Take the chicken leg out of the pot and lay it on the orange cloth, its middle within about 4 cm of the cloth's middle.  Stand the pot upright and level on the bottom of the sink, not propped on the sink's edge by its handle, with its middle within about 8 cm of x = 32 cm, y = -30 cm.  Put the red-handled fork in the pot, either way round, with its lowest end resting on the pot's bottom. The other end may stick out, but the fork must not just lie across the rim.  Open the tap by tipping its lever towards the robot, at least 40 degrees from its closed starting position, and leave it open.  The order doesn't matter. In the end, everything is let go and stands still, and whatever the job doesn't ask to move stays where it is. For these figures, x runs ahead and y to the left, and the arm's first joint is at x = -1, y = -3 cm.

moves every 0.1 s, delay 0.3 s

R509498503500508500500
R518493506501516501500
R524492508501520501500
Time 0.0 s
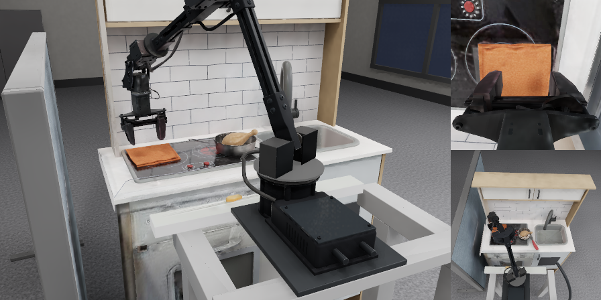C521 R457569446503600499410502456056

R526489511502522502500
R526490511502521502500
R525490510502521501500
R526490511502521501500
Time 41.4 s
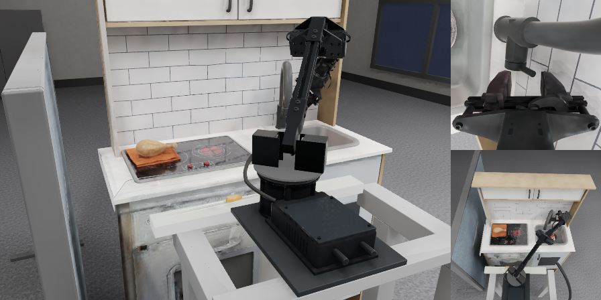C521 R552564513468583545455444570036

R507506483
R507505489
R506507492
R505511492
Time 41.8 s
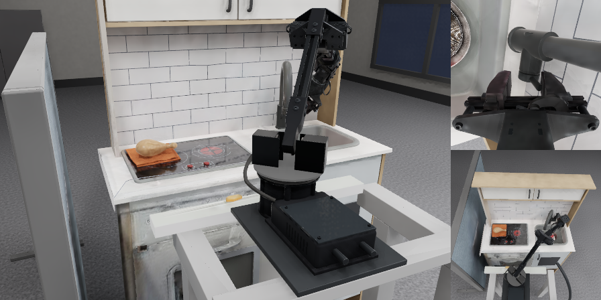C521 R551567508466583544453444569036

R506511492
R505509493
R504510495
R504511496
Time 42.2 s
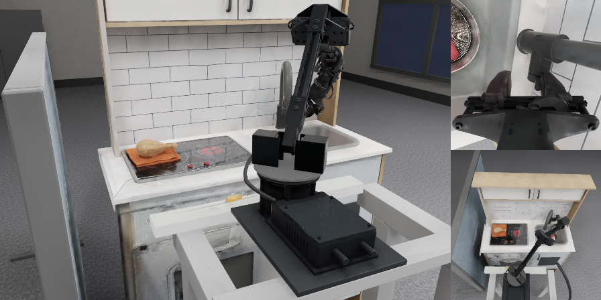C521 R552569506466582545454443568036

R504512496
R504514496
R504513496
R503512496
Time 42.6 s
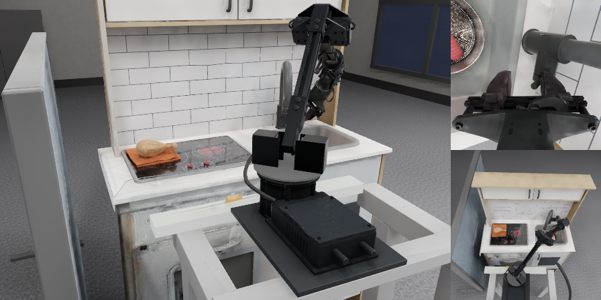C521 R553570505466582545453443568036

R503511496
R502510496
R501510496
R502509497
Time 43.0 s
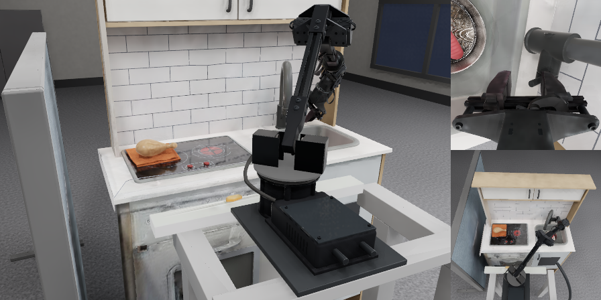C521 R553571505466582546453443568036

R501507497
R501504497
R501503499
R500503499
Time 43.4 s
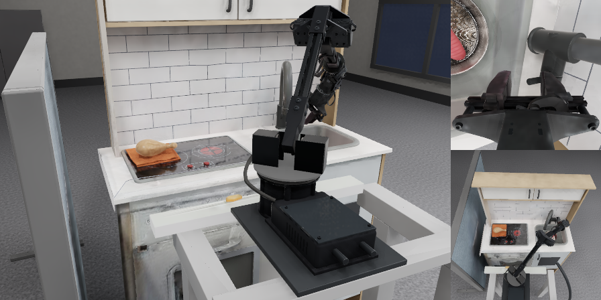C521 R554572505466582546454443568036

R500502499
hold
hold
R500502499
R500502499
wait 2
R506493494
R511486488
R518475480
R526463477
R519468487
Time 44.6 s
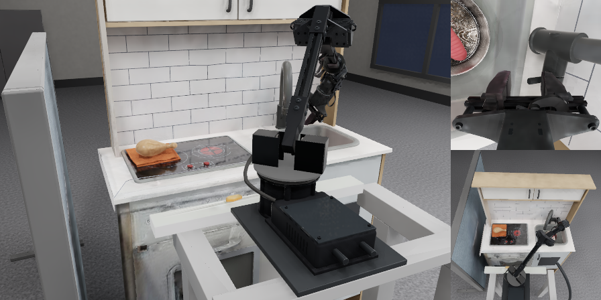C521 R554572504466582546455443569037

R506475500504500498500
R499484503503498499500
R494487504502497499500
R495487504502498499500
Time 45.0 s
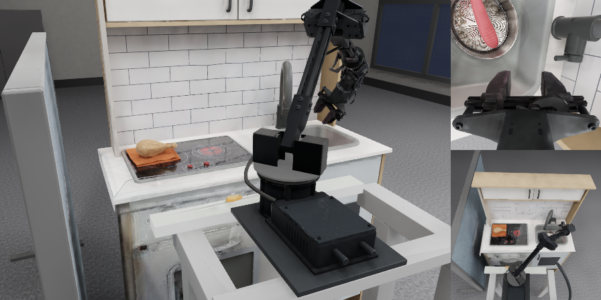C521 R564569495467584543458446573037

R494487505502498499500
R495489504502498499500
R497492503
R498496502
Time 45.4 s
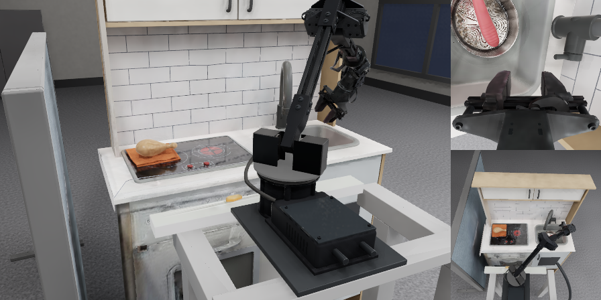C521 R564568495467584543457446572037

R500498501
R499498501
hold
R501498501
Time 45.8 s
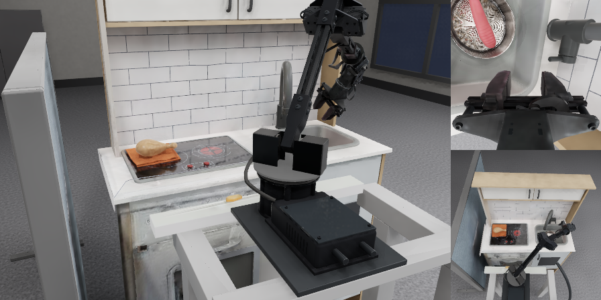C521 R563567495466584543456445571037

hold
hold
hold
hold
hold
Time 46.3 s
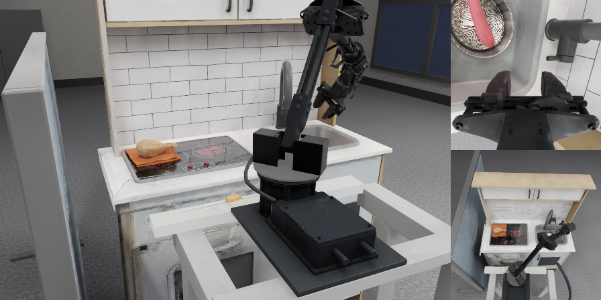C521 R563566496466583544456445571037

hold
hold
hold
hold
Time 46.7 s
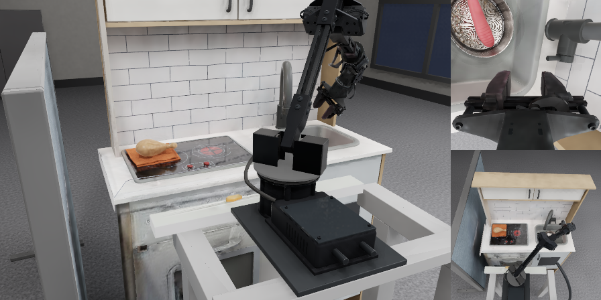C521 R563566496466583544456445571037

hold
hold
hold
hold
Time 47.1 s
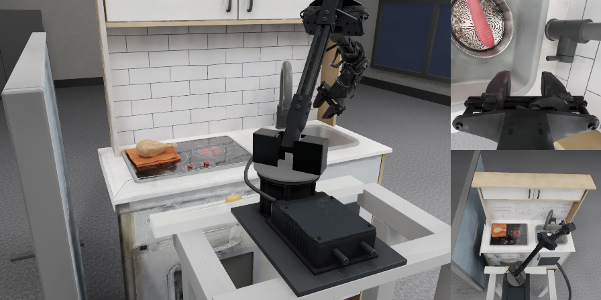C521 R563566496466583544456445571037

hold
hold
hold
hold
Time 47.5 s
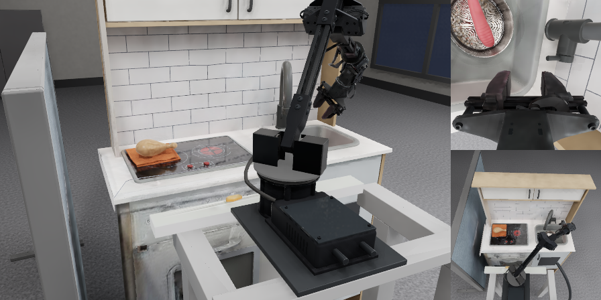C521 R563566496466583544456445571037

done
